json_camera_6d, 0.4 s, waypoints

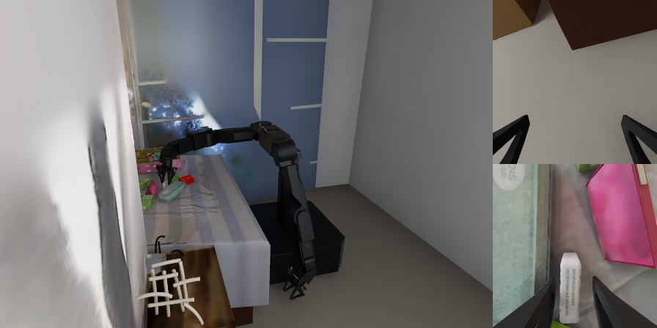R -459 105 1767, -8 100 3, -97 -9 22, 38. L 231 711 1702, -71 69 -15, -24 -4 97, 99. Base. Camera 796, 0 -93 -37
{"right": {"position": [-0.459, 0.105, 1.767], "rotation": [-0.225, 0.010, -0.974, -0.971, -0.087, 0.223], "gripper": 0.038}, "left": {"position": [0.231, 0.711, 1.702], "rotation": [-0.659, -0.727, -0.191, -0.241, -0.036, 0.970], "gripper": 0.099}, "base": [0.000, 0.000, 0.000]}

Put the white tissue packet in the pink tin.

{"right": {"position": [-0.460, 0.105, 1.767], "rotation": [-0.232, 0.010, -0.973, -0.969, -0.092, 0.230], "gripper": 0.000}, "left": {"position": [0.231, 0.711, 1.702], "rotation": [-0.660, -0.727, -0.191, -0.241, -0.036, 0.970], "gripper": 0.099}, "base": [0.000, 0.000, 0.000]}
